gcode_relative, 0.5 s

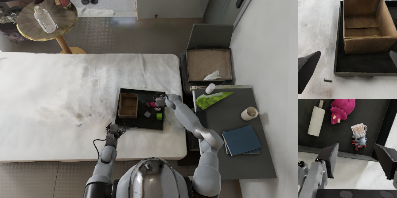R 636 -113 85, 41 17 -90, 89 15 43, 55. L 431 220 159, 83 -9 -56, -12 -99 0, 98. Camera 41 17 1451, 41 -2 -91, -3 -100 1

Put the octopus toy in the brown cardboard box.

T1 G91 G1 X14.1 Y7.4 Z-5.9 A-4.0 B1.0 C4.7 S54.4
